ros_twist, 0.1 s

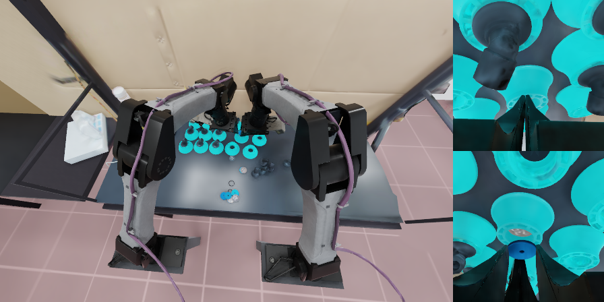R 437 -50 48, 9 6 -99, -100 -1 -9, 23. L 442 -12 40, 14 -16 -98, 97 -17 17, 0. Camera 66 -19 587, 46 6 -89, 7 -100 -3

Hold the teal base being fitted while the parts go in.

right_twist: {linear: {x: 0.012, y: -0.003, z: -0.012}, angular: {x: 0.00, y: 0.00, z: 0.00}}
right_gripper: {position: 0.019}
left_twist: {linear: {x: -0.003, y: 0.000, z: -0.020}, angular: {x: 0.03, y: 0.04, z: 0.01}}
left_gripper: {position: 0.000}
